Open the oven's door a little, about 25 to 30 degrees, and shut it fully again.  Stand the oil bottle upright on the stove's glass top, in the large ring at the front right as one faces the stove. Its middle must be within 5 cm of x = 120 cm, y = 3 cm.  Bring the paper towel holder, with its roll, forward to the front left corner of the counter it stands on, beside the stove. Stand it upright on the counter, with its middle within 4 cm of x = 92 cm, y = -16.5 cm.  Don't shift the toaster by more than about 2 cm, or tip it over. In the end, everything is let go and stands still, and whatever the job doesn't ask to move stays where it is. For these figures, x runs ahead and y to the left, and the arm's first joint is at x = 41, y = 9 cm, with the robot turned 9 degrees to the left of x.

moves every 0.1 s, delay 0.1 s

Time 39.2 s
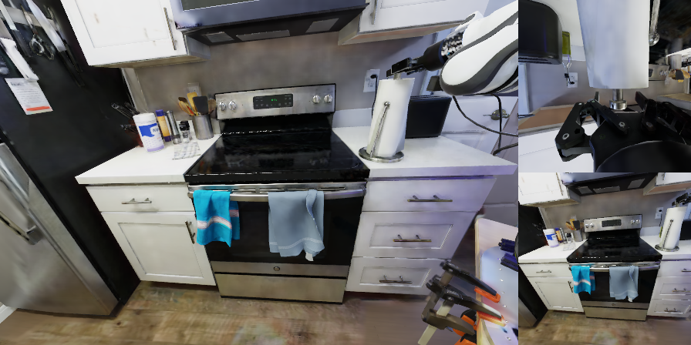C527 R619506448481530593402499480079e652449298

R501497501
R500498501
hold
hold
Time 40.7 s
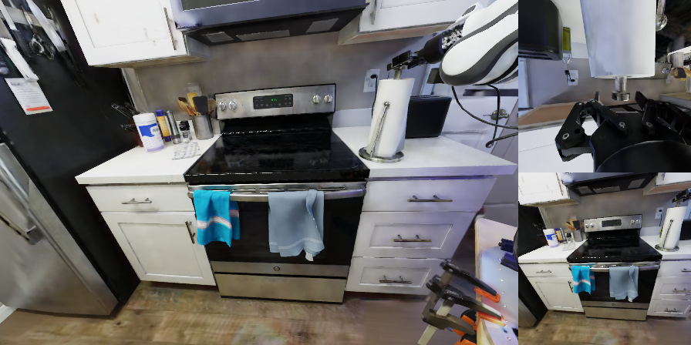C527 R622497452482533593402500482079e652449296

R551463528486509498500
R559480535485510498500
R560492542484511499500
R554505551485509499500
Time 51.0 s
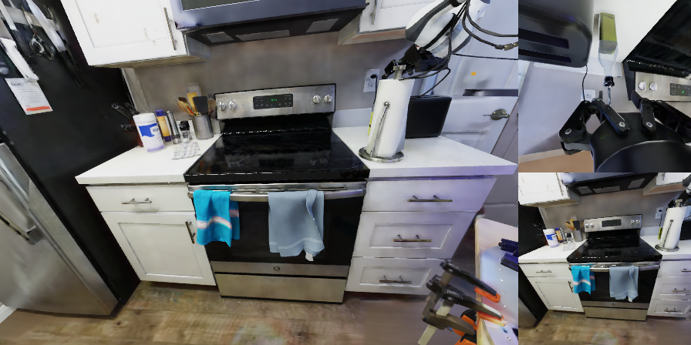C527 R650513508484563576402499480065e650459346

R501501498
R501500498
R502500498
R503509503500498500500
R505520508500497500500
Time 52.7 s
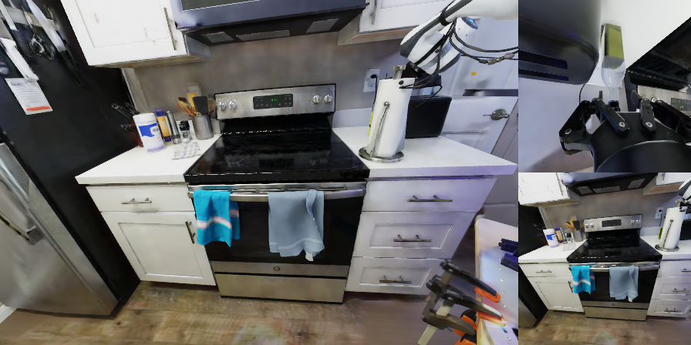C527 R652530512481565573404502473065e653465354

R497505521502500503500
R497503519502500503500
R498502517502500503500
R498500516502500503500
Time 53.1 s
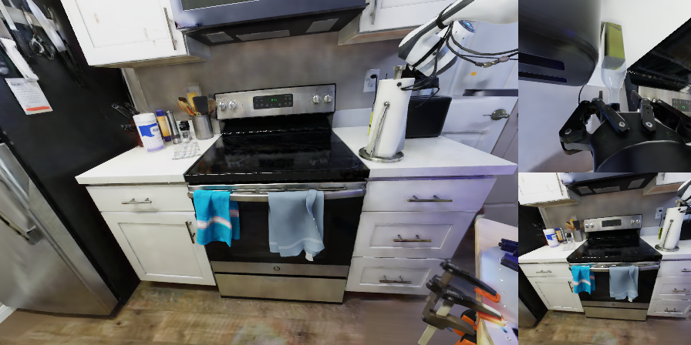C527 R652531514480565573404501473065e653466356

R499500515502500503500
R498500514502500503500
R498500514502500503500
R499500513502500502500
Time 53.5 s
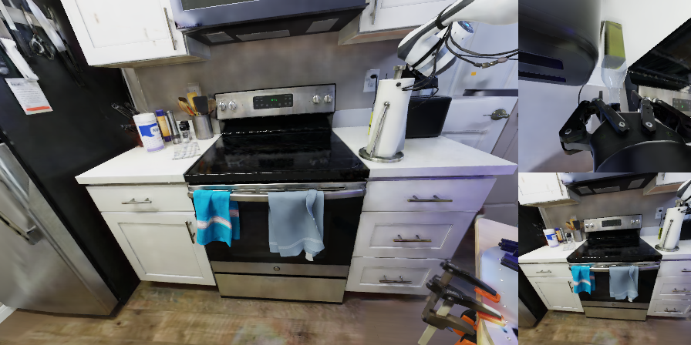C527 R651531515480565573404501473065e653467357

R501499510
R502499506
R501498502
hold
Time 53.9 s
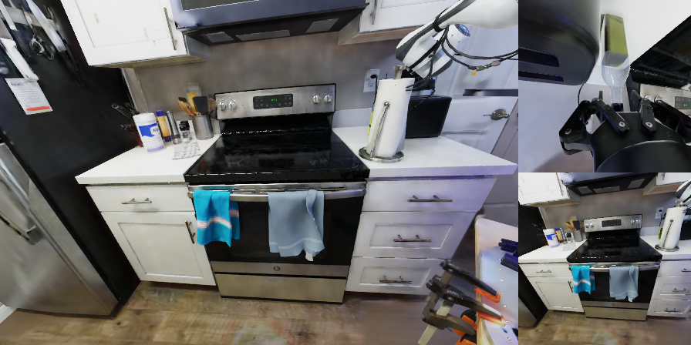C527 R652532518479564574404500473065e654469359

R499499498
R499500497
R499500497
R500500497
R500500497
R500500497
R500500497
R500500497
R500502497500500500487
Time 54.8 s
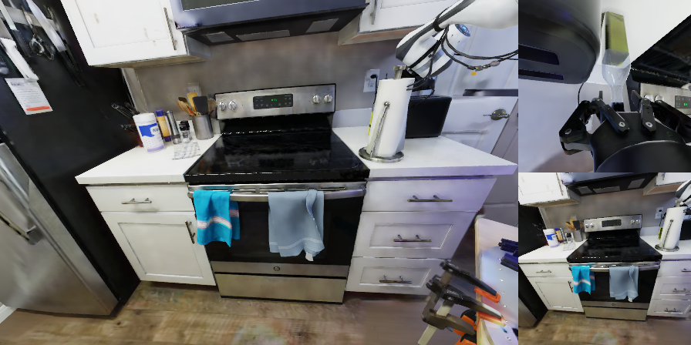C527 R651531518479563575404500473065e654469359

R501504497500500500487
R501504497500500500460
R501503498500500500460
R501502498500500500460
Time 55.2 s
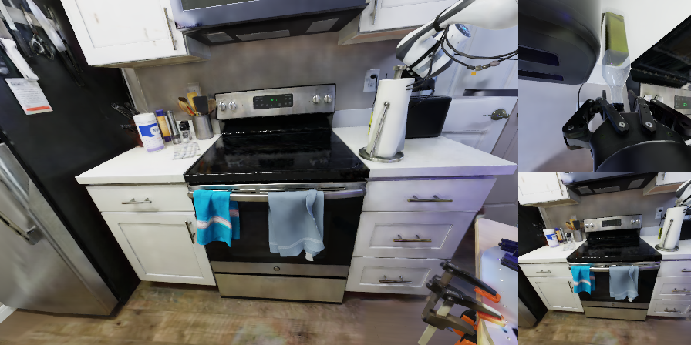C527 R652532518479563575404500473042e654469359

R500502498500500500460
R500502498499500500463
R500502498499500500464
R499502498499500500464
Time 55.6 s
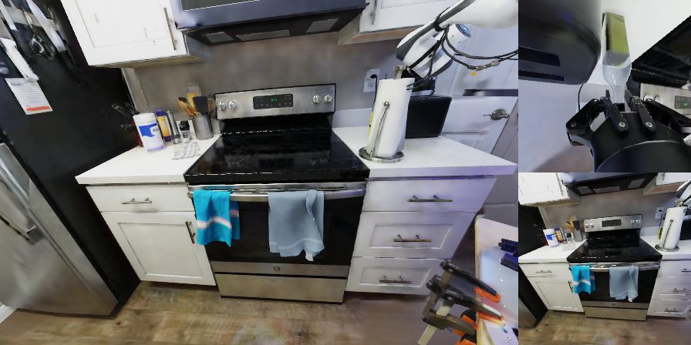C527 R652532518479563575404500473037e654469359

R499502498
R500502498
R500502498
R500502498
R499498498
R498493498
R497489498
R496484499
R497484499
R498485499
R499485499
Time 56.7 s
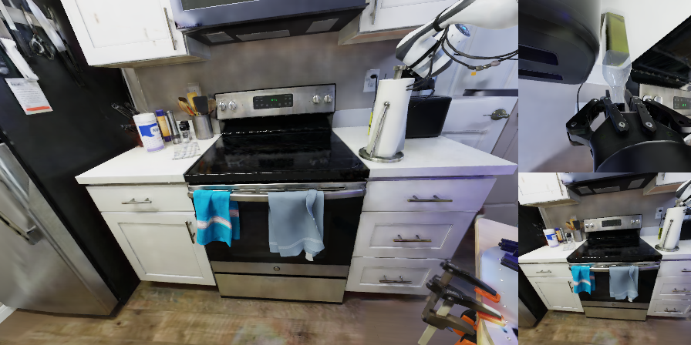C527 R651532518478564574404500472037e654469359

R500485499
R500485499
R500485499
R500485500
R500486501
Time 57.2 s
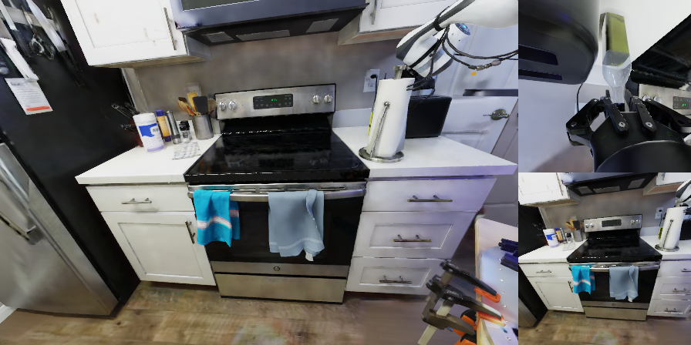C527 R651530517479564574404499472037e654468358

R500489501
R500494502
R500499502
R501501502
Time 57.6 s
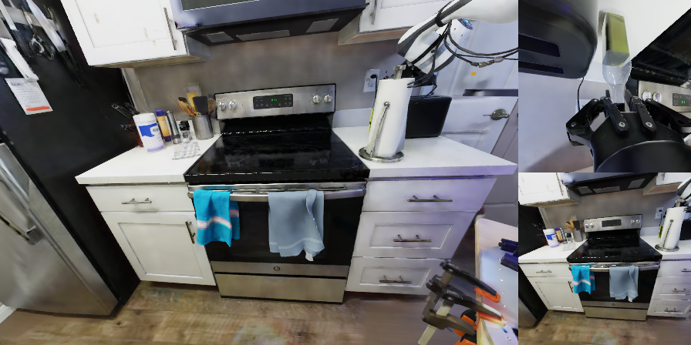C527 R651527517479564574404499473037e653468357

R501502503
R500502503
R500502503
R500502503
R500502503
R500502503
R500501503
R500500503
R500499503
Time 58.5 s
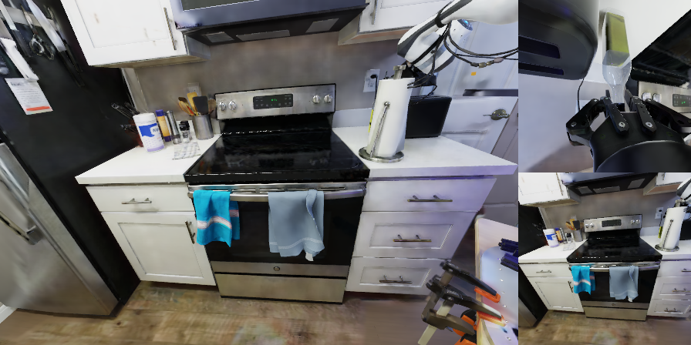C527 R651528517479564574404499473037e653468357

R500498503
R500498503
R500498502
R500499502
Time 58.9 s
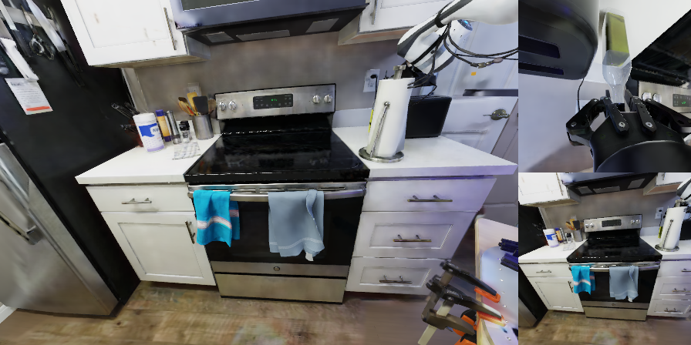C527 R651528518479564574404499473037e653468358

hold
hold
hold
hold
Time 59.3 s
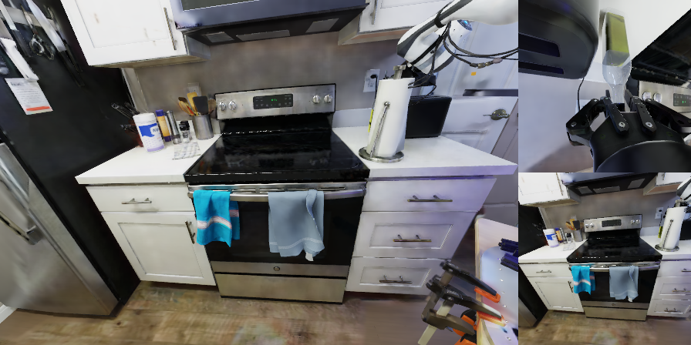C527 R651528518479564574404499473037e653468358

hold
R499491490
R499483480
R499474469
R498467457
R497463446
R495462439
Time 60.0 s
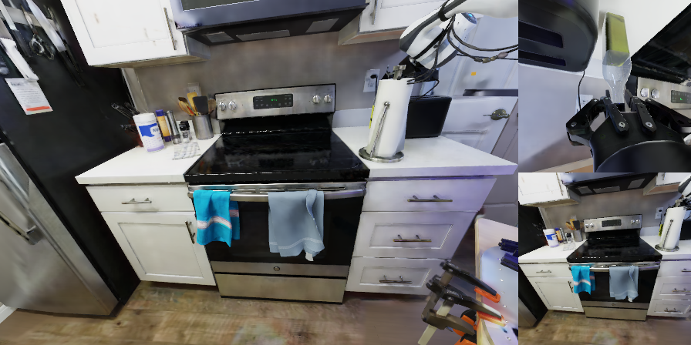C527 R651519514479562576404501473037e652464352

R492460433497498501490
R490459431496498501490
R485459431496497502490
R480459432496497502490
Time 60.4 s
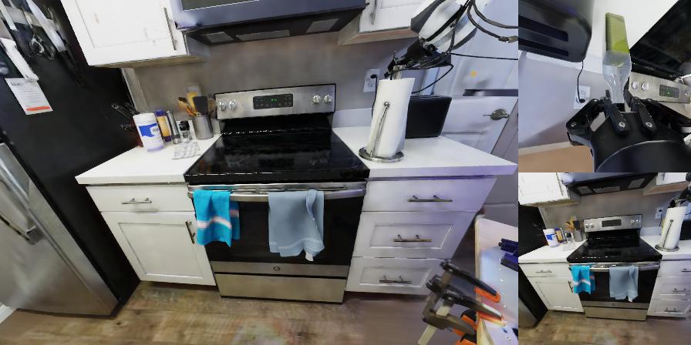C527 R647505502478562575405502470037e650456339

R472469441496497502490
R466478450496497501490
R462487459497498501490
R458495469497498500490
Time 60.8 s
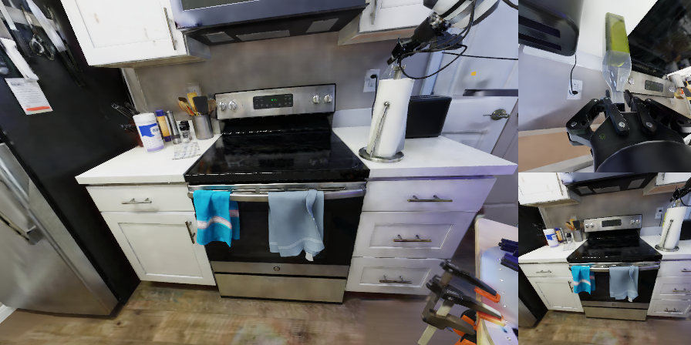C527 R640495492474562574406501466037e647452328

R456499475497497500490
R455500479497497500490
R470501483
R471499484
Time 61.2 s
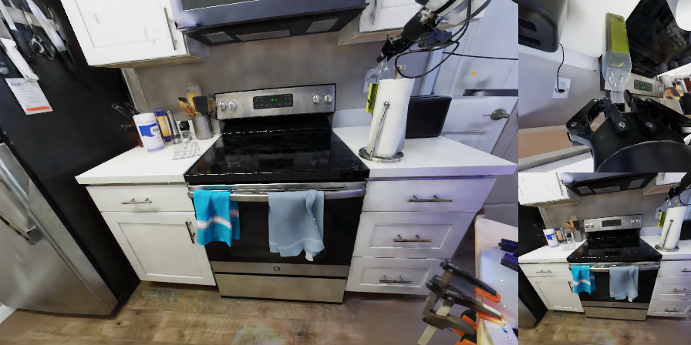C527 R623493487470563572408500462037e645451325

R469498485499499500490
R462496485
R471496487500499500490
R469495488500499500490
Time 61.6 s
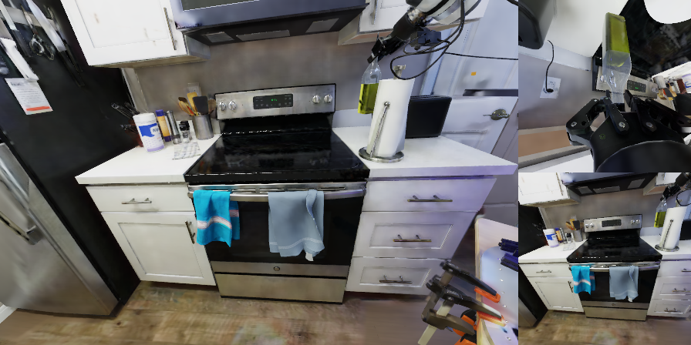C527 R612493485468564570409500459037e644451324

R468494490500499500490
R463492491500499500490
R472492493
R469492494501499501490
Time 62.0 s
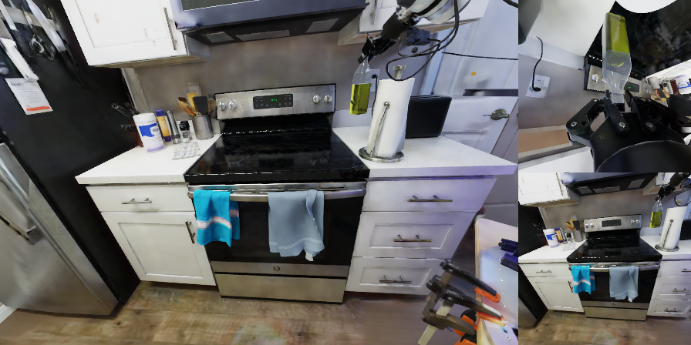C527 R601492483466565568410500456037e642451324

R467494495
R461494496501499501490
R470496498
R468499499501499501490
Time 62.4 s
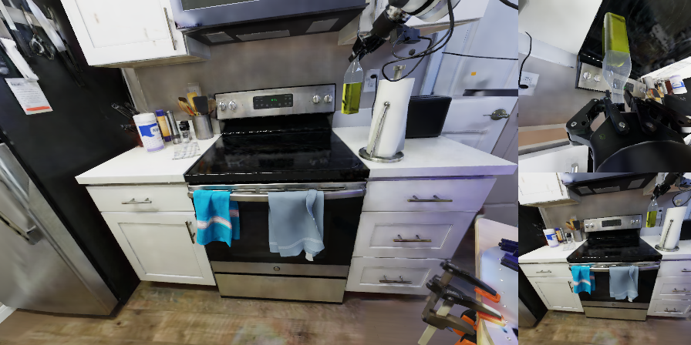C527 R590490480464565567411500453037e641451324

R466502500501499501490
R461504500501499501490
R455508499501498501490
R454512499
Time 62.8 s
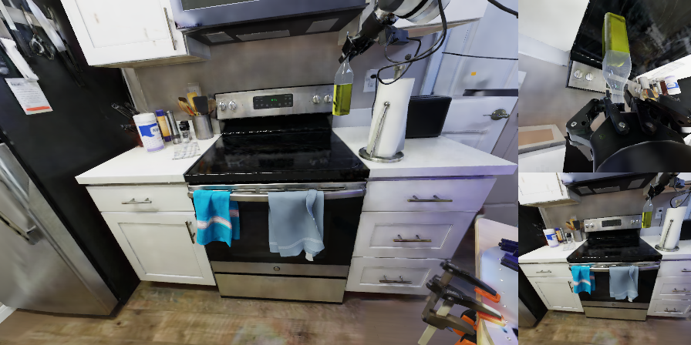C527 R581491479463565567413500451037e640452325

R455514499501499502490
R470510501
R472514500501499502490
R472517500
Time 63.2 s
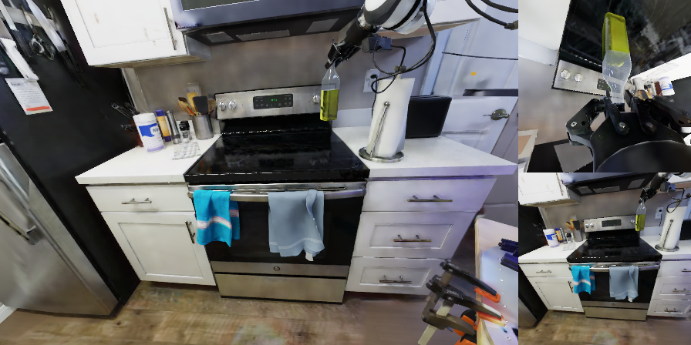C527 R567496477461565565414500449037e638453329

R467521498
R474517498
R473521496501500501490
R474524495501499501490
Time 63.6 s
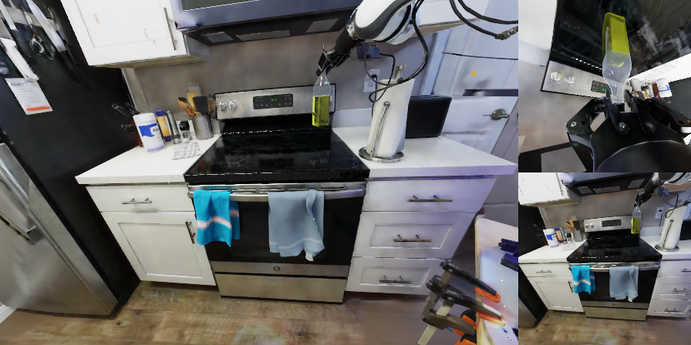C527 R558502476460565565415500448037e636454332

R472528494
R480523495
R480526494
R480528494501501501490
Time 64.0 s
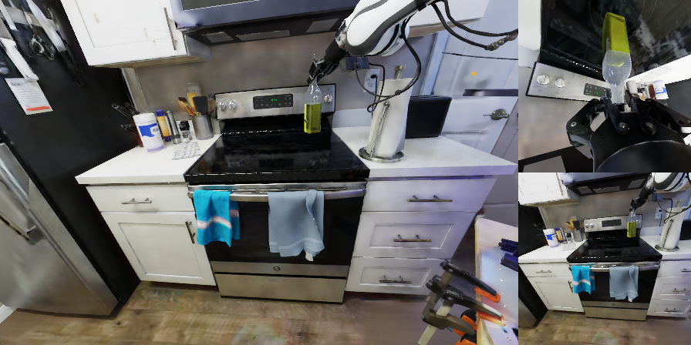C527 R549509475459565564416500446037e634456336

R479530493
R480534493501500501490
R484535493
R491529495
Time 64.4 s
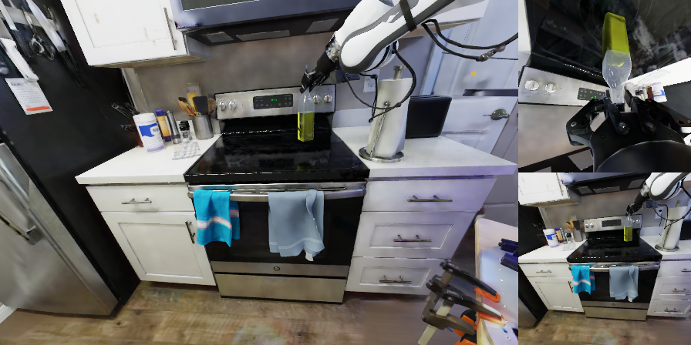C527 R541519473458565564416500445037e632458340

R498526497
R503521498
R505518498
R506513497
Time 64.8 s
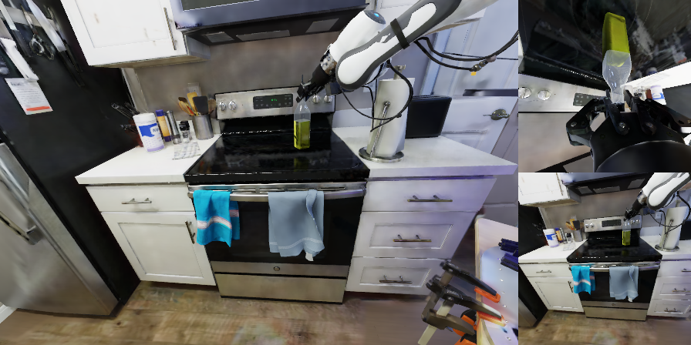C527 R539526473458564564416500445037e630460343

R506511496
R506509496
R506509496
R506510496
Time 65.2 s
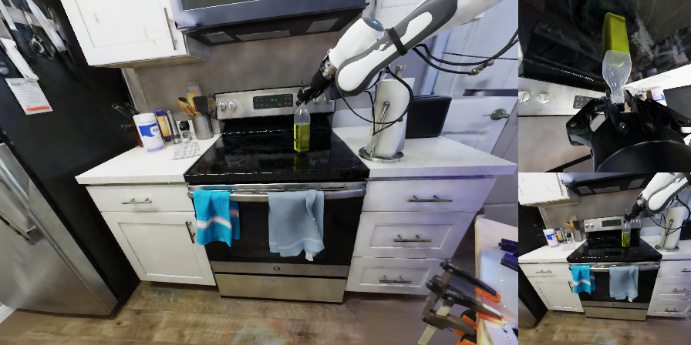C527 R539529473458564564416500445037e629461344

R506511496
R506510496
R506507495
R506504495
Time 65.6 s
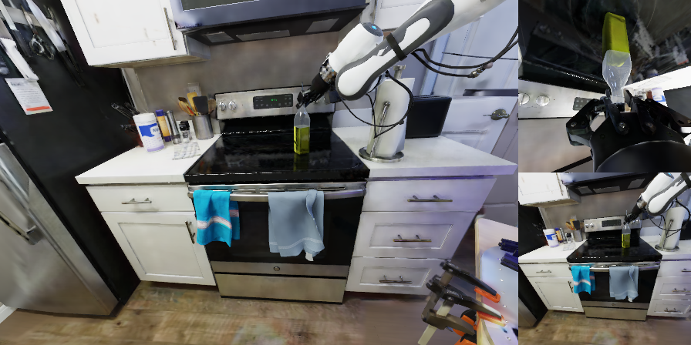C527 R539532473458564564416500445037e628462345

R506501495
R507501495
R507501495
R507501495
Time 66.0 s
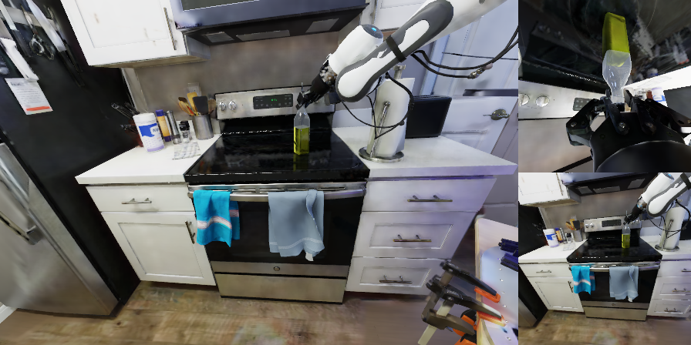C527 R539532473458564564416500445037e628462345

R506501495
R505501495
R504501495
R503501496
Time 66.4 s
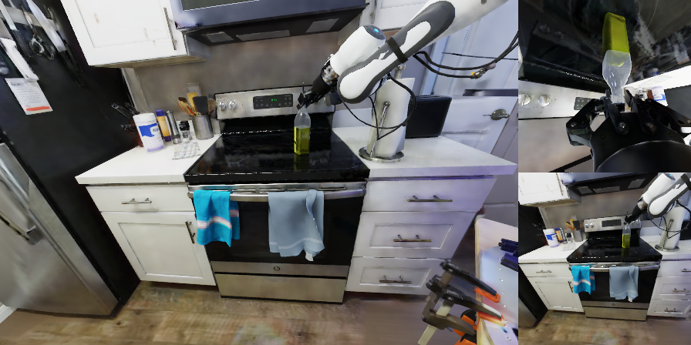C527 R540532473458563565416499446037e628461344

R502501497
hold
hold
hold
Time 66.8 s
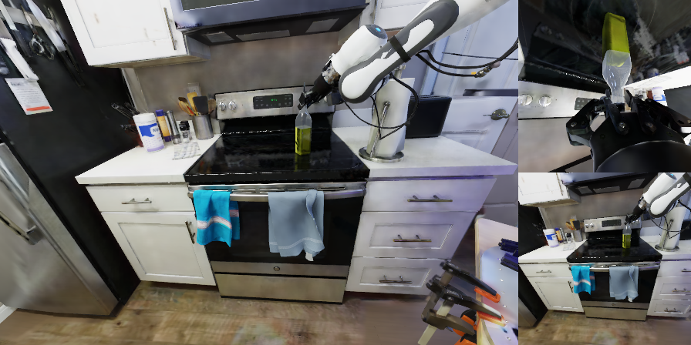C527 R540532472458563565416500446037e629461343

hold
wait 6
R500501501499500500539
R499501501499500500539
R499501501499500500539
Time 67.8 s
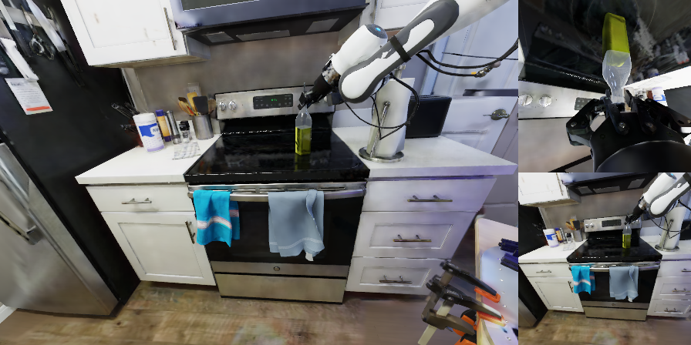C527 R540532472458563565416500446041e629461343

R499503501499500500530
R499505501499500500521
R499505501499500500511
R499505501
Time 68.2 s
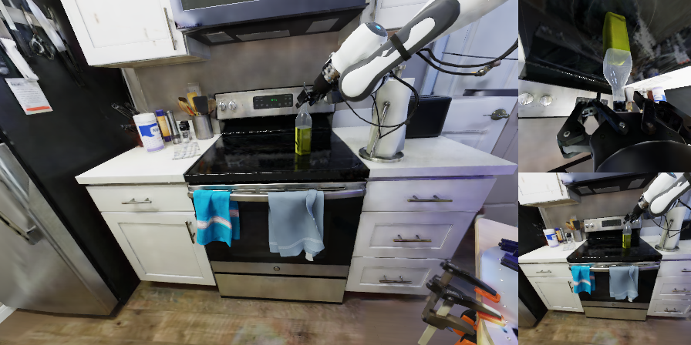C527 R541531472459564565416500446075e629461343

R498504501
R498503501
R498503501
R499502501
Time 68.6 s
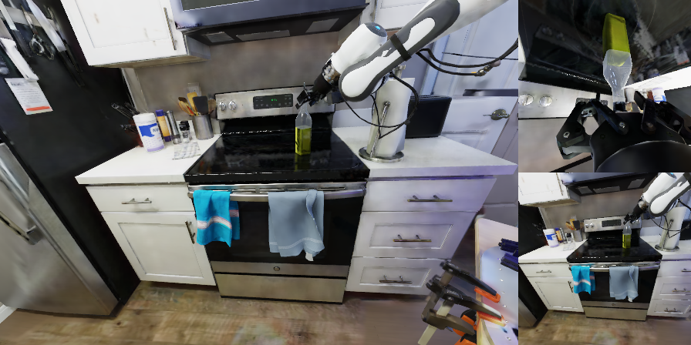C527 R541532471459564565416500446075e629461343

R499501502
R499500502
R499499502
R502490494
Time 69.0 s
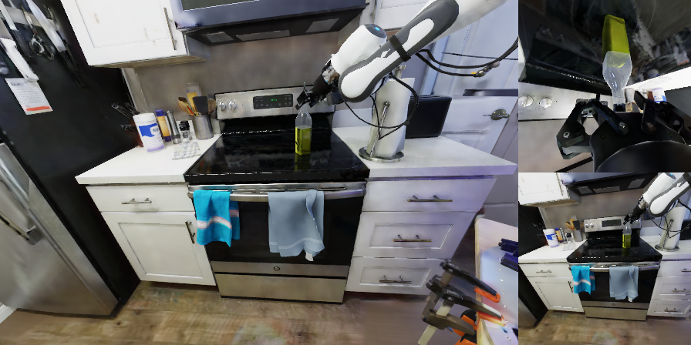C527 R541533472459564564416499446075e629461343

R506481487500501500500
R512469476500502499506
R518459466499503498506
R524455457498504498509
R527455450497505498500
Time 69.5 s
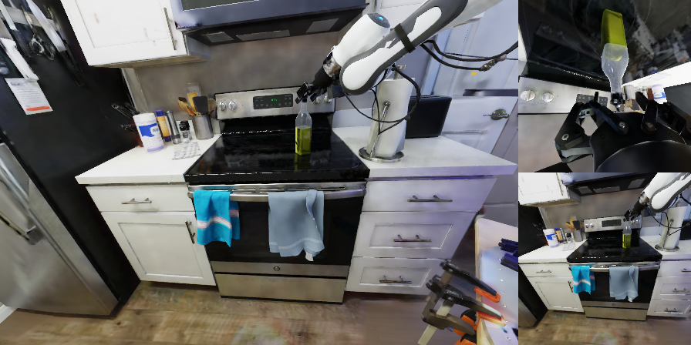C527 R541523468459563565415499448081e631457337

R530457448497505497507
R531460448497505497500
R526474459498504497500
R520487469498503498500
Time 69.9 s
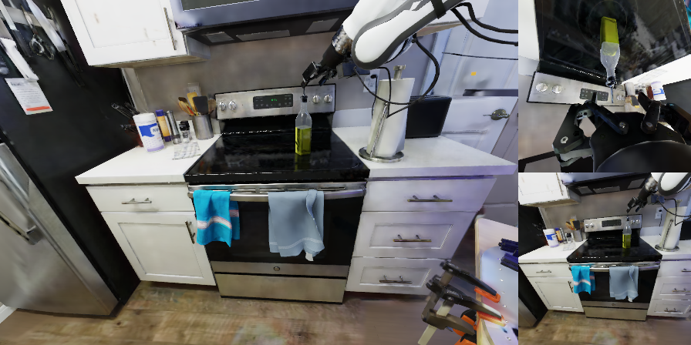C527 R546509458462565566413499451088e635452325

R515499479
R511505486
R509506490
R508504491
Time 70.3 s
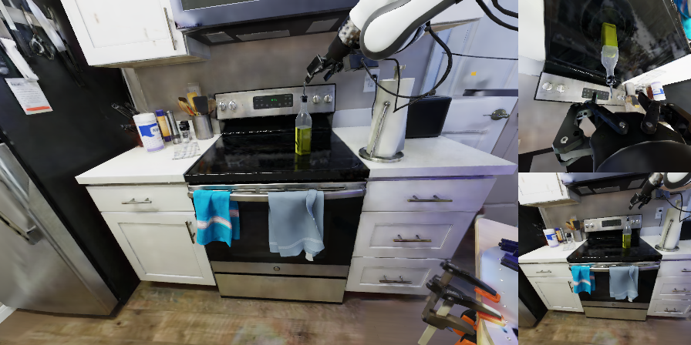C527 R548508455463566566413500451088e637451320

R508501492
R507498494
R505497496
R503498498
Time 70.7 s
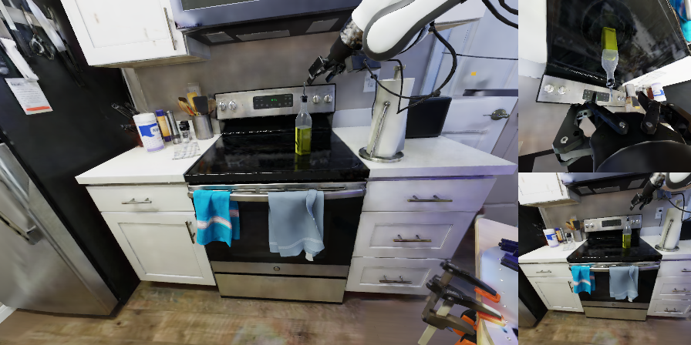C527 R549509453464566565412499452088e637451318

hold
hold
R498501502
R498501502
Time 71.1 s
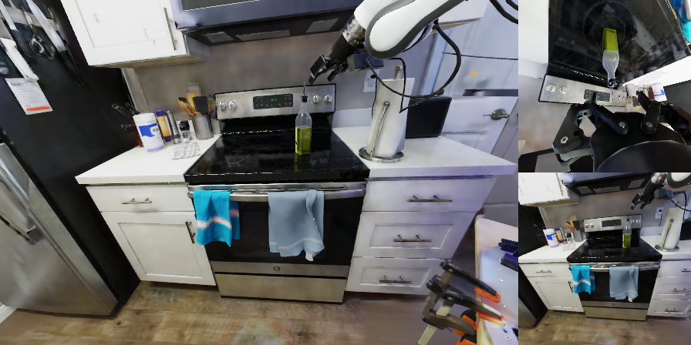C527 R550508452464566566412500453088e638450317

R498501502
R498501502
R498501502
R498501502
R498501502
R498501502
R498500502
R498500502
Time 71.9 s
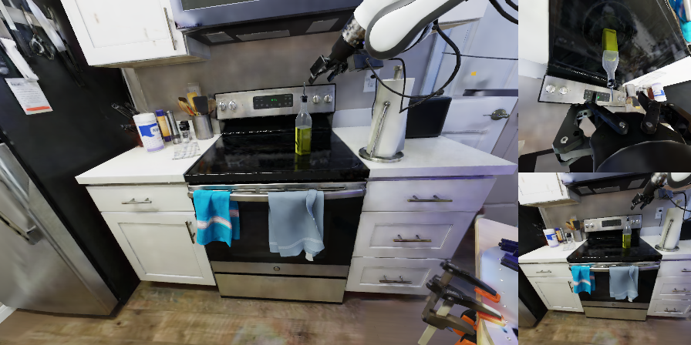C527 R550509452464567565412500452088e638450317

R499499502
R499498502
R499498502
R499498502
R499498502
R499499502
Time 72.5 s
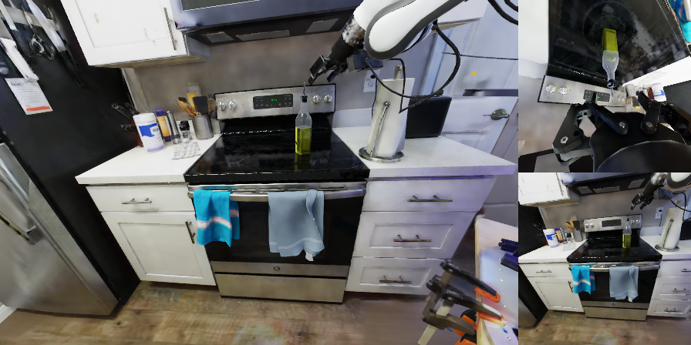C527 R550509452464567565412500452088e638450318

hold
hold
hold
hold
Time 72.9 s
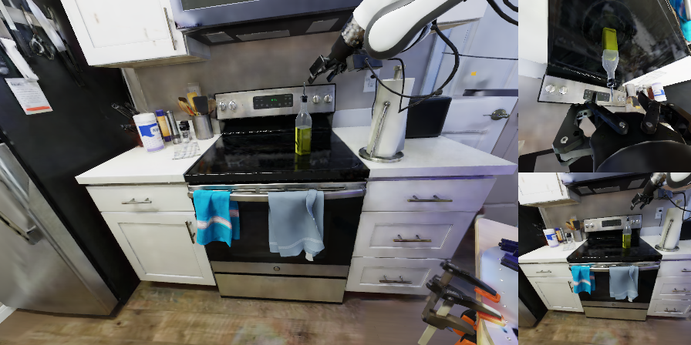C527 R550509453464566566412499452088e638450318

done
